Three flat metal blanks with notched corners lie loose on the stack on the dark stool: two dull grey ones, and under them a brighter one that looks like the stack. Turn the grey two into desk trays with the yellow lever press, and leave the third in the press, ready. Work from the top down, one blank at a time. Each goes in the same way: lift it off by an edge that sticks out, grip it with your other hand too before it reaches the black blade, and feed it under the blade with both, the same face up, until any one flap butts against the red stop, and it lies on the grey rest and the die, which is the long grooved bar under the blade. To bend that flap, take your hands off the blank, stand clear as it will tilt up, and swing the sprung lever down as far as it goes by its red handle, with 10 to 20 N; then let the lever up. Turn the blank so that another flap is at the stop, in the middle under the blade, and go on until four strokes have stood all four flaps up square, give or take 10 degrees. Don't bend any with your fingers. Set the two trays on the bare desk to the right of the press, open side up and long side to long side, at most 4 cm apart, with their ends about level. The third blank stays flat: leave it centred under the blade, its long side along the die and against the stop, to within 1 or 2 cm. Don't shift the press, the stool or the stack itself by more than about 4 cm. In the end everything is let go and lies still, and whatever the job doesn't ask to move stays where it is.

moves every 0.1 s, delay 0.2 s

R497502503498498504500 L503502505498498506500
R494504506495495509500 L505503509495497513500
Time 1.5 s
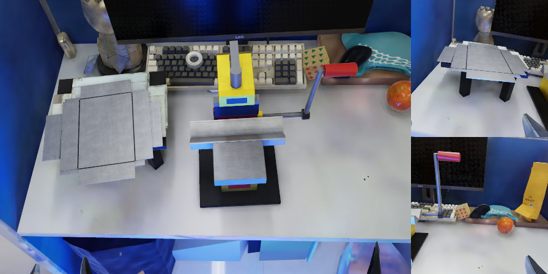C558 R574690313501489599600491498088 L424694308490505599597480511088

R489505511492491517494 L507504516493493523493
R485505514490488523494 L508502521492491530493
R482507516489486525492 L510500523492490534491
R481505515490486526495 L509498523492490535494
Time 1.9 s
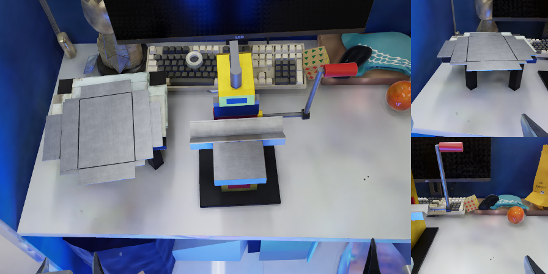C558 R572693317496499600600503504085 L429698313486513598599501514084

R481503515490486527493 L509498523492490535492
R481502515490486527495 L510498523491490534494
R481502515490486526493 L511499523491491534492
R481502515491486526495 L511499523491491534495
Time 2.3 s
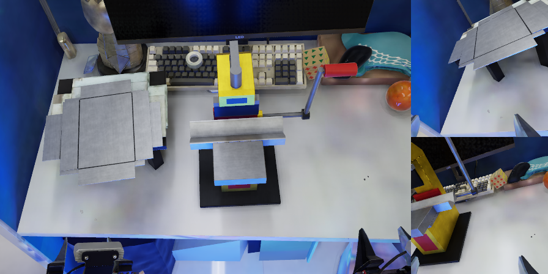C558 R567698322481511598594531514078 L433700321472517594589542519074

R481501515491486526493 L511500523491491534492
R481500515491486526495 L512500523491491534494
R481499515491486526493 L512500523490491534492
R481499514491486525495 L512500522490491534495
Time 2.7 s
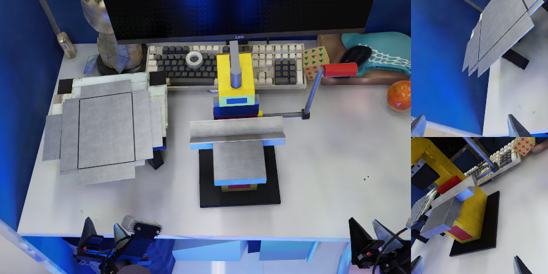C558 R561703328462518591576563519070 L439703330455514588558580517065

R482499514491487525493 L512506523491492532492
R482500515490487525495 L511513525491492530494
R483500515490487525493 L505516529495495518493
R483499514491486525495 L498517532499498507500
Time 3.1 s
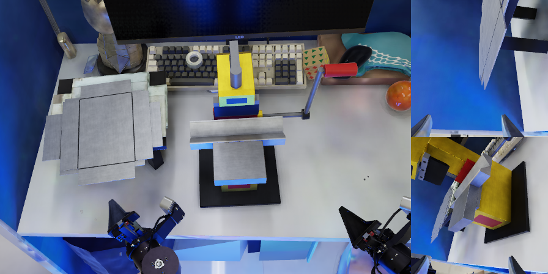C558 R554707335441517579545588515061 L445709341442503581512599505054

R484499513492487524493 L495511535502500501495
R484498512492488523495 L497506536
R488496508494491517500 L498500532502502499488
R491495505497493512500 L499501528501502499490
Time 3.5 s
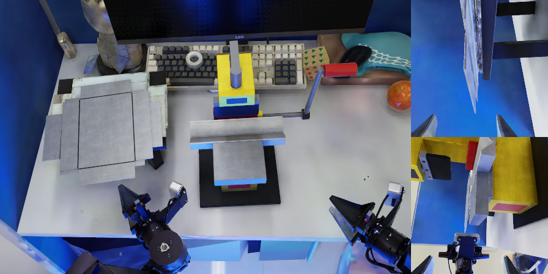C558 R548711341426508567514599504053 L444715353438499578500600502047

R495495502500496506500 L500502519500502500491
R497496500501498503500 L500502513500501500495
R498496499 L501500507
R499497499 L501500504
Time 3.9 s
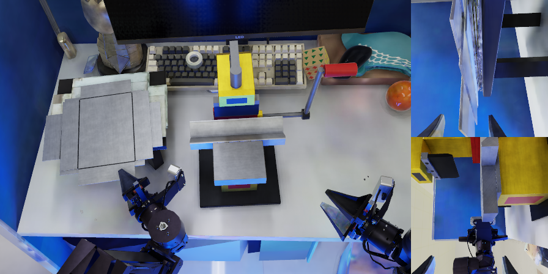C558 R546711343422501562501600499052 L443716362438498578500600502034

R499498499 L501500502
R499498499
hold
L501499502
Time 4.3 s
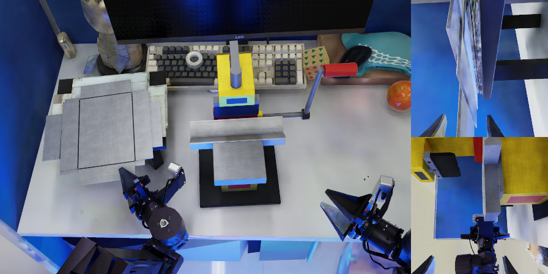C558 R546710343421500562500600500052 L443716363438498578500600502032

hold
hold
hold
hold
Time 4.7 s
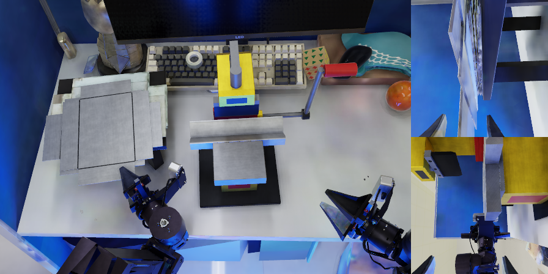C558 R546710343421500562500600500052 L443716363438498579501600503032

L500500500500500500468
L500500500500500500468
L500491500500500500483
L500482499
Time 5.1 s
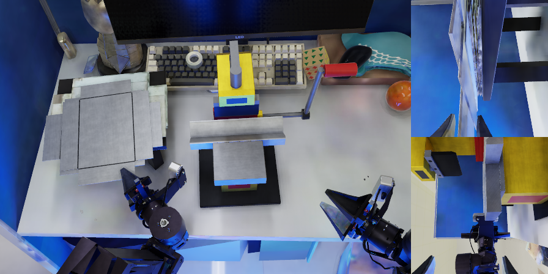C558 R546710343421500562500600500052 L444716363438498579501600503018

L499465499
L499452499
L499452499504499498499
L500462499503499498499
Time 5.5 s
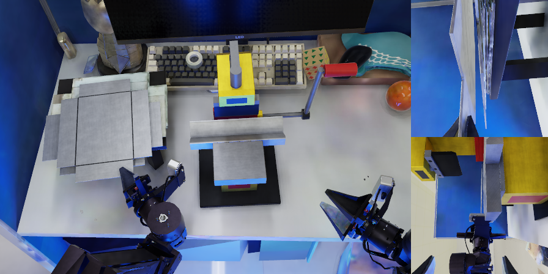C558 R546710343421500562500600500052 L443710363439500579499600499002

L500479498
L500488498
L500491499504500498499
L500490499504499497499
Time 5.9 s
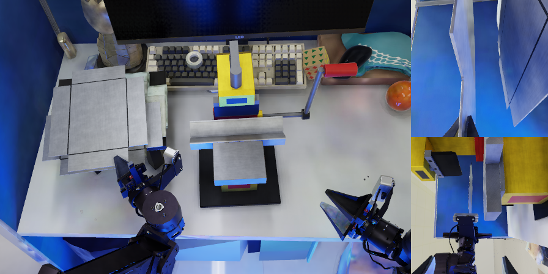C558 R546710343421500562500600500052 L443700363438500579498600499002

L500490499504499497499
L500491499504500497499
L500492499504500498499
L500494499503500498499
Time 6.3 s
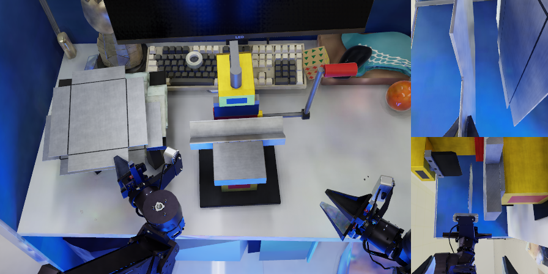C558 R546710343421500562500600500052 L443700363438500578499600499002

L500496500
hold
hold
hold
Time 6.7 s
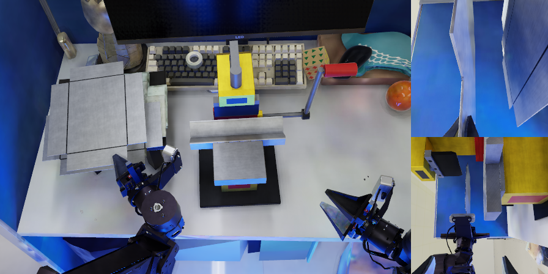C558 R546710343421500562500600500052 L443698363438499578501600502002

hold
hold
hold
hold
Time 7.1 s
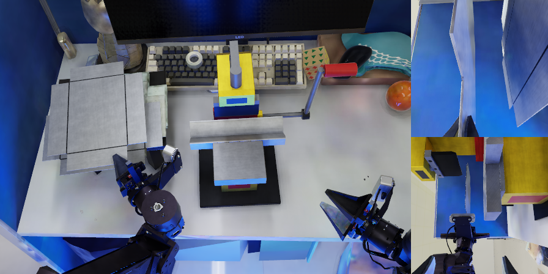C558 R546710343421500562500600500052 L443698363438499578501600502002

L501502488500504500499
L502504476500509500499
L503506457501517500499
L505507446501524500499
L506506441502527499499
L507506442502529499499
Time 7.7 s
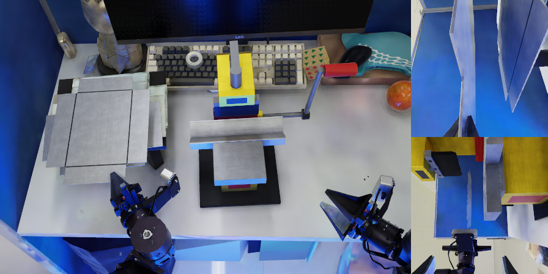C558 R546710343421500562500600500052 L443700350449500586500600500002

L509504453501531500499
L511504463500532501499
L514503475499533501499
L515504481499533502499
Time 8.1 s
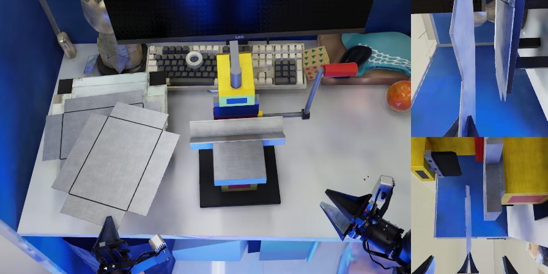C558 R546710343421500562500600500052 L445700329483498599502600503002

L519504489498533502499
L523503493499534502499
L529501502499534502499
L534497508501534501499
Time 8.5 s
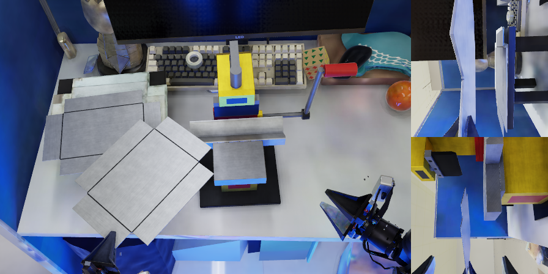C558 R546710343421500562500600500052 L447700322517498598503600502002

L540491519504534499499
L544488526506533499499
L546493530507531499499
L546502530507529499499
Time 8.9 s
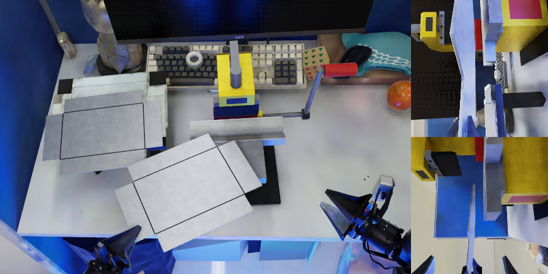C558 R546710343421500562500600500052 L460704327560504580502600493002

R495502503 L536517522505521500499
R490504507 L527526514504514500499
R483506513500500500494 L516522508503507500499
R480507517500500500494 L510515505503503500499
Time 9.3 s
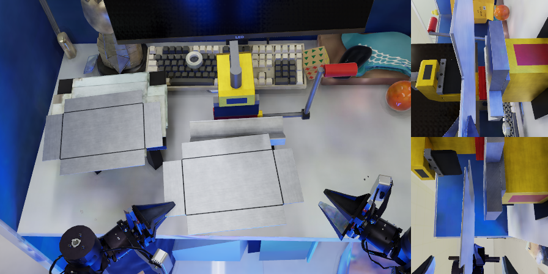C558 R544710343421499561500600500052 L474708338582500558503600496002

R480506518500501500484 L505504501504502500499
R483504517500501500487 L502501500503501500499
R488503512500501499488
R493503508500501499494
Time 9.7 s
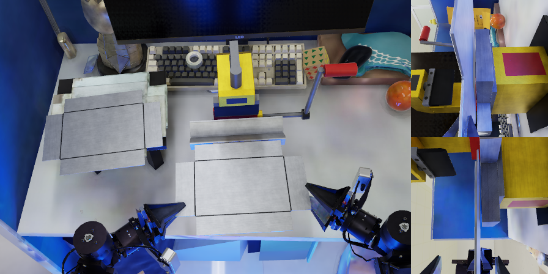C558 R536712349420499560499600500038 L478713340584499554503600497002

R497504505 L500502499
R500503503 L501502499
R501502501 L500502499
R500502501
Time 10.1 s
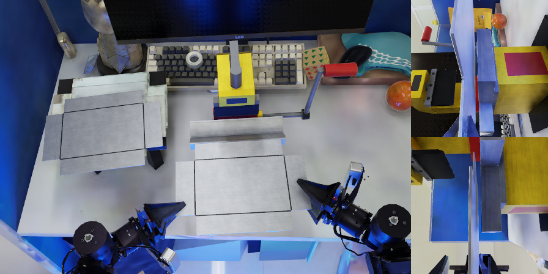C558 R533712351420499560500600501030 L478713340584499554503600498002

R500502501
R501502501
R501502501
hold
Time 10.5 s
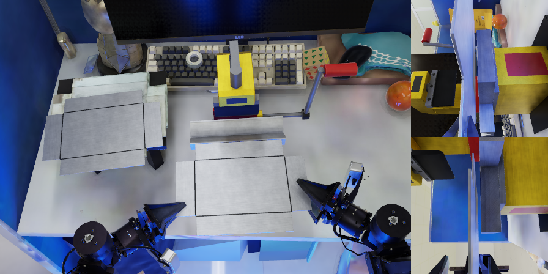C558 R533712351420499560500600501030 L478713340584498554503600499002

hold
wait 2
R500500500500501500471
R500500500500501500471
R500501506500500500485 L500500506
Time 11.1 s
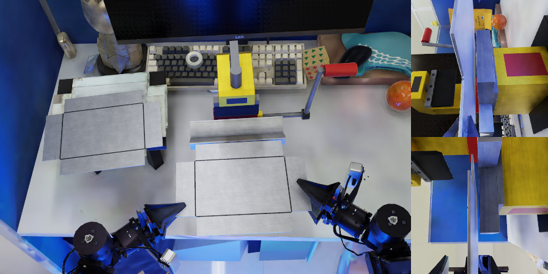C558 R533713351420500560500600500030 L478713339584499554502600499002

R499500512 L500501513
R498500521 L500501522
R498501527 L499501529
R498502530 L499502531
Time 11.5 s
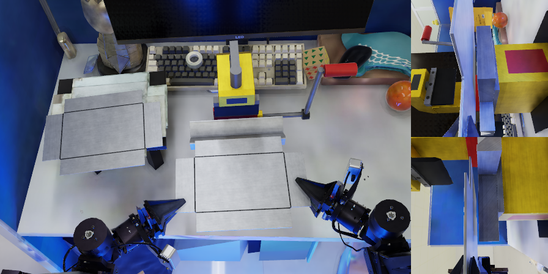C558 R533713355421500561500600501002 L478713343584498554503600500002

R498503529 L499503530
R499503523 L500503524
R499503517 L500503519
R499502511 L500502513
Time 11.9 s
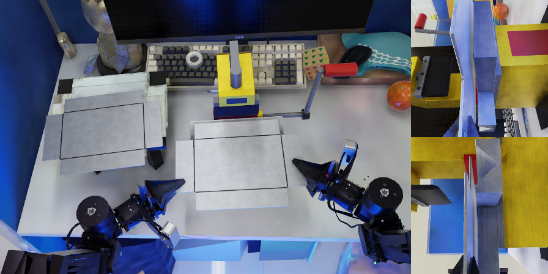C558 R533713365421499561500600501002 L477713353584498554503600500002

R499502509 L500502510
R499501504 L500501505
L501501502
hold
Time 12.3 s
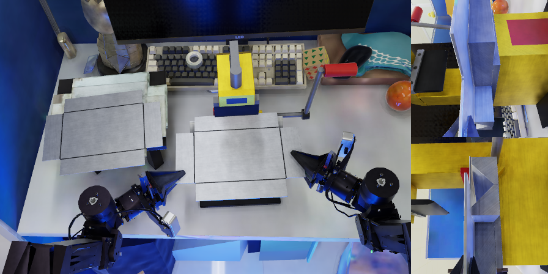C558 R533714371421500561500600501002 L477714358584498554503600499002

hold
R500500500500499500539 L501500501499500500534
R500500500500499500539 L501500501499500500534
R507500494500499500528 L500502496499500500524
R515500488500499500509 L499505491498500500505
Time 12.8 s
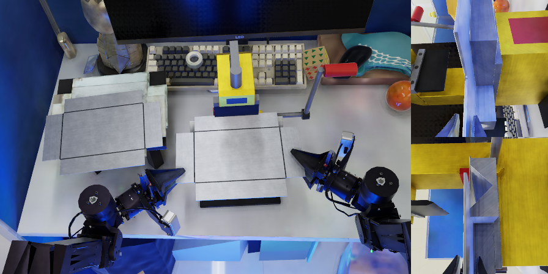C558 R533715371421500561500600500012 L477714359584498554503600500011

R529495479499502499500 L498504485
R537486475499504499500 L497503480
R530469489494511496507 L497502477498501500500
R519458504488517493506 L498503476498502501500
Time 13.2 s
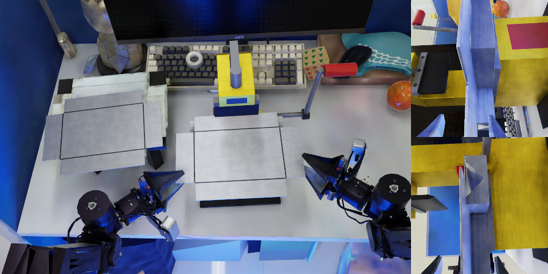C558 R540715366421502562501600498040 L477714355584497553503600501035

R513453513485521491509 L500503475498507501500
R513459516482523491506 L502504475499511501500
R514464516480524491508 L504504477498513501500
R514462515481524491506 L506504479498514501500
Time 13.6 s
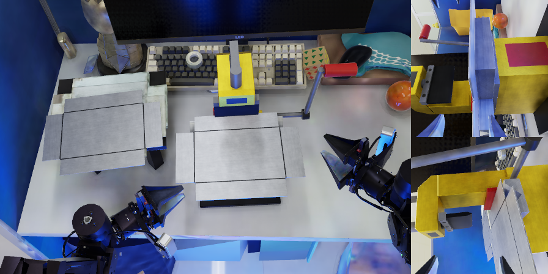C558 R547696367437515576507599486049 L477713346587498548502600500035

R515461514481524491508 L507504481498515501500
R515461512481525491506 L506505482498515500500
R514469518480524492507 L505506483497514500500
R514479523479524493500 L505506484497513501500
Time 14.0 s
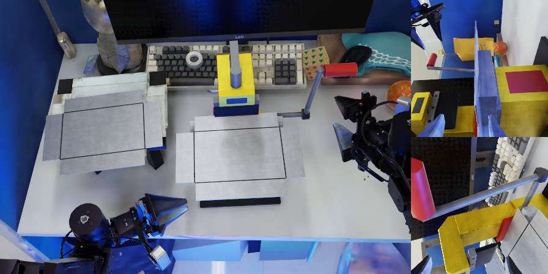C558 R551677374464537585511593464058 L479713339595498532502600501035

R511497529480521495500 L504505488497510501500
R507509531482518497500 L502506491496507501500
R505519527487511499486 L501505495497504501500
R504522519492506500486 L500505498497501500500
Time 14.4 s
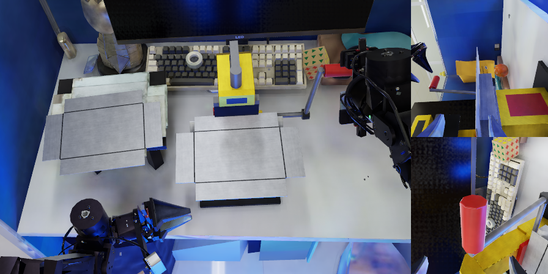C558 R553667386490557582506582443063 L480713334598498518502600501035

R503514512497503500487 L499504499
R502505509500502500494 L499504499
R503500504 L499505500496500501500
R503499502 L499505500496500501500
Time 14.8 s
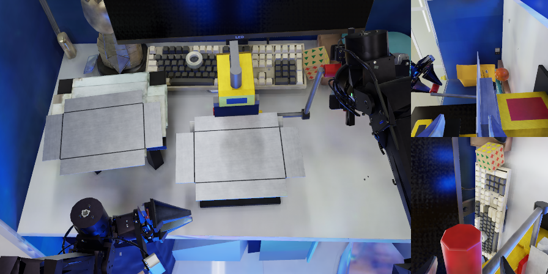C558 R553675393495565576503576435047 L481713333599498516502600501035

R503499501 L500504499
R503499500
R503499500
R503499500
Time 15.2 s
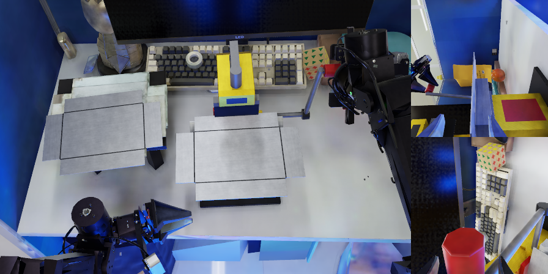C558 R553675394495565576503576435046 L481714333599499516502600498035

R502499500
hold
hold
R500498500
R500498500
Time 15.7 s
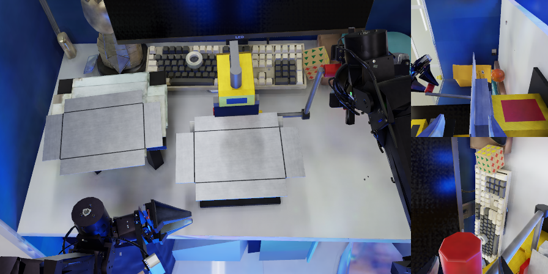C558 R554675394496565576503576435046 L481714333599499516501600498035

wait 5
R500499500501500500460
R500499500501500500460 L500499501
R501503488496500500469
R501507475491500500477 L500500500
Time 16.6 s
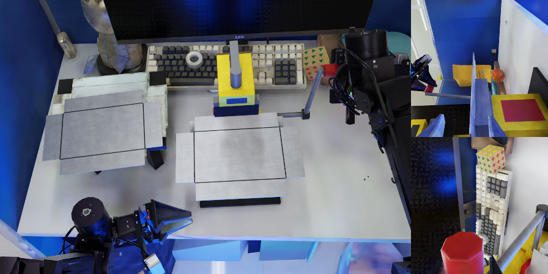C558 R554675394496564576502576436028 L481714333599499516501600498035

R502518454480500500477
R503527439470500499477
R502537436466500499490
R502542439467500499490
